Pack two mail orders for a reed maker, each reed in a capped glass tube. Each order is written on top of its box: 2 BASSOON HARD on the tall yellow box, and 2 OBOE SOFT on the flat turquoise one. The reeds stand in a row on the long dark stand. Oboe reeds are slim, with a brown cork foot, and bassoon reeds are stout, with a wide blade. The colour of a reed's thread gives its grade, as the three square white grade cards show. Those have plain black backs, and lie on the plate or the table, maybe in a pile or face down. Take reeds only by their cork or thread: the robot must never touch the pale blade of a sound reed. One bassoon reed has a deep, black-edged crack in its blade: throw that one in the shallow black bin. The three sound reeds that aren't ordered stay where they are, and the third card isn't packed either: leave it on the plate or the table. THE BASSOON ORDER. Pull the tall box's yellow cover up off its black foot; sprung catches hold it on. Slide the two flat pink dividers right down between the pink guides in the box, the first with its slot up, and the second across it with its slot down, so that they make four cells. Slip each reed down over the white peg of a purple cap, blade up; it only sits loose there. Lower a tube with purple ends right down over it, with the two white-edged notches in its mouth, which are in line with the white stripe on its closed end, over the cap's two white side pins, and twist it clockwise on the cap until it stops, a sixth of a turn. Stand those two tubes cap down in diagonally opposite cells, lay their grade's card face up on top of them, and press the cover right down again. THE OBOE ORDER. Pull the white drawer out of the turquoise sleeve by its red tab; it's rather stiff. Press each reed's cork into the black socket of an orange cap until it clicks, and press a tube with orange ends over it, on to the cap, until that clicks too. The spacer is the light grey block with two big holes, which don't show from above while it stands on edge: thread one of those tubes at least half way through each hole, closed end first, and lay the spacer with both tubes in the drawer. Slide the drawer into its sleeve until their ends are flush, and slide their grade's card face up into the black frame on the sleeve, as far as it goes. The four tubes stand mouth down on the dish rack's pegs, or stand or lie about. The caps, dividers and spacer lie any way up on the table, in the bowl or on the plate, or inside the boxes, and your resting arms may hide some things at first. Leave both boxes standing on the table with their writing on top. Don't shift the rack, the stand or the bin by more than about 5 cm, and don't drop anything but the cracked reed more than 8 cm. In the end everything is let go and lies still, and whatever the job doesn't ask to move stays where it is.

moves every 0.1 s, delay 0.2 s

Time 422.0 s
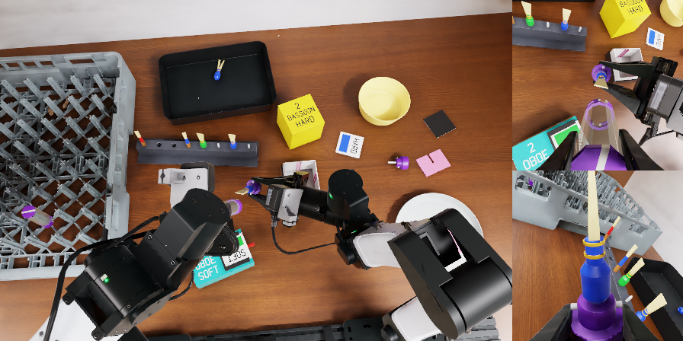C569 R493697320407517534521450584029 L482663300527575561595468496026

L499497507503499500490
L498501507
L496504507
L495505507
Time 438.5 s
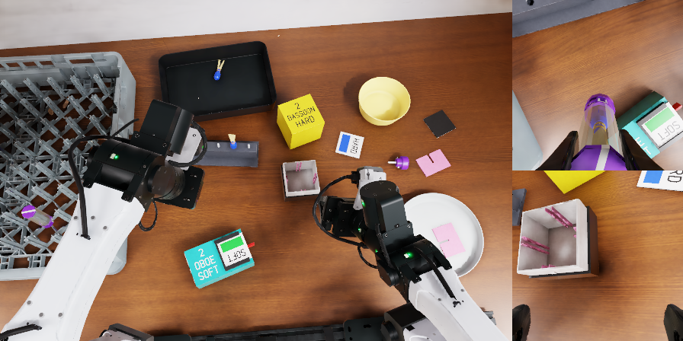C569 R539709316476576561595530500083 L463679315507596526597500474026

R532494503497526501500
R533494503497527500500
R533494502498527500500
R533494501499526499500
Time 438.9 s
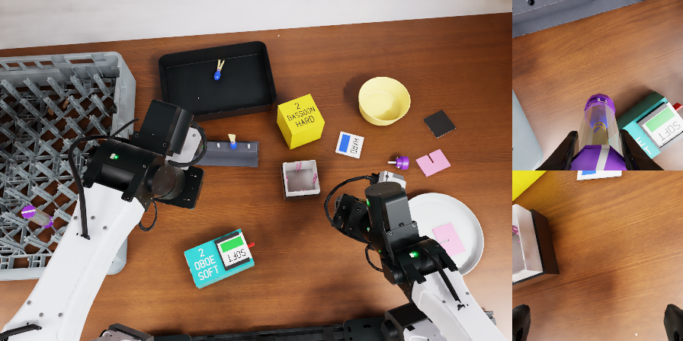C569 R548711314492581558593527476083 L463679315507596526597500474026

R535495499499526498500
R535494498499526498500
R535493498500527497500
R535493498501528497500
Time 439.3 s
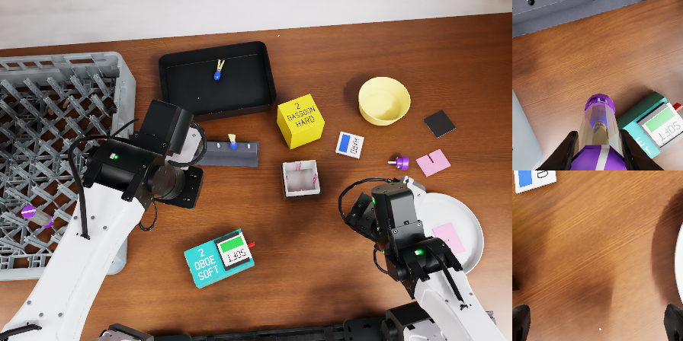C569 R558712311507585552586521454083 L463679315507596526597500474026

R537492497501529496500
R539493496501530495500
R540492495502531494500
R540492493502531493500
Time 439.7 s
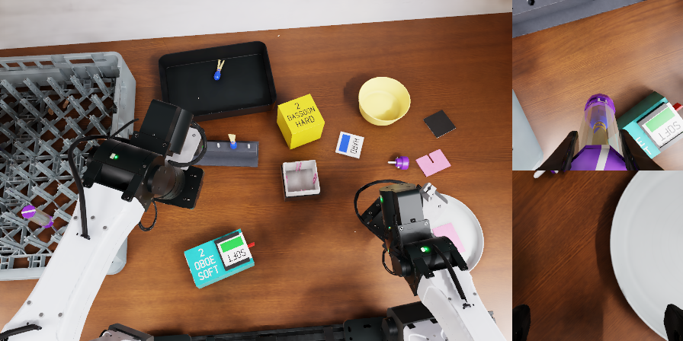C569 R568713307524586545572516433083 L463679315507596526597500474026

R540493492502530492500
R539494491501529492500
R528494494502521494500
R523497494500516495500
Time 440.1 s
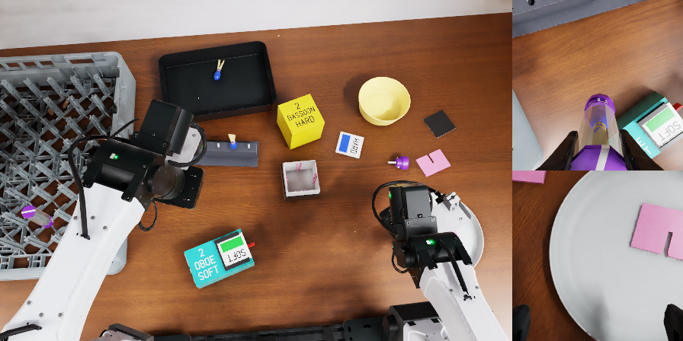C569 R579713303541585534552509415083 L463679315507596526597500474026

R521500494499514496500
R520503492497513496500
R516502493498510497500
R513503495498508497500
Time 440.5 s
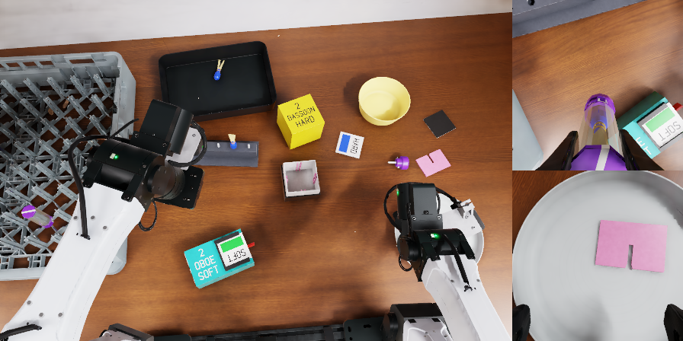C569 R584714301547584526541505409083 L463679315507596526597500474026

R512505495498506498500
R511506495497506498500
R510507495497505498500
R509509495497504498500
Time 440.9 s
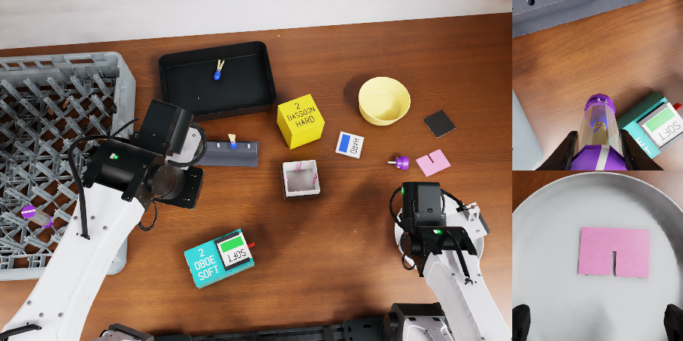C569 R587715299549584522536503407083 L463679315507596526597500474026

R510509495497504498500
R509509493497504498500
R507507493496503498500
R505505494497502498500
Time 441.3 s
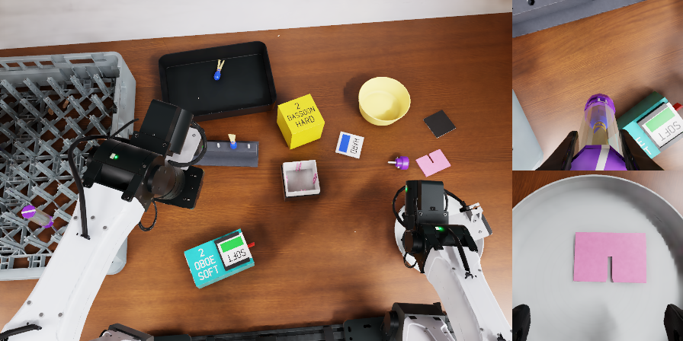C569 R588716299550584520534502406083 L463679315507596526597500474026

R505505495498502498500
R505504495498502498500
R505504495498502498500
R505503496
